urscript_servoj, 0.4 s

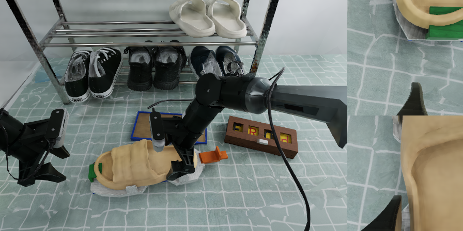R joints 40 116 -86 31 54 -77, 291 50 71, -8 43 -90, 98 18 -1, 94. L joints 20 85 -50 -28 64 109, 257 289 99, 6 -33 -94, -99 -17 -1, 55. Camera 2 35 527, 69 0 -72, -1 -100 0
servoj([0.6962, 2.0311, -1.5083, 0.5395, 0.9380, -1.3520]) # right
rq_move(3) # right
servoj([0.3544, 1.4875, -0.8759, -0.4883, 1.1242, 1.9031]) # left
rq_move(107) # left

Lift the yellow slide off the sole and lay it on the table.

servoj([0.6970, 2.0443, -1.4957, 0.5417, 0.9167, -1.3724]) # right
rq_move(1) # right
